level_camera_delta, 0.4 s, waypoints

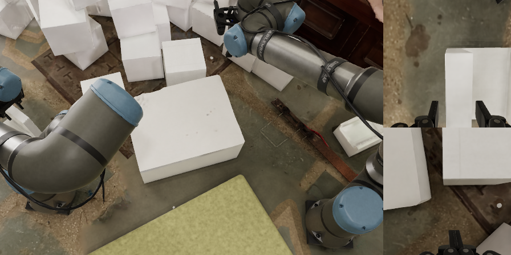R 149 911 735, -17 99 -3, -15 0 99, 0. L -562 977 538, 0 100 0, -59 0 -81, 46. Camera 1106, 2 90 44, 100 -2 0

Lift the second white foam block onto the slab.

R500500500500500500500 L516444511501508500505
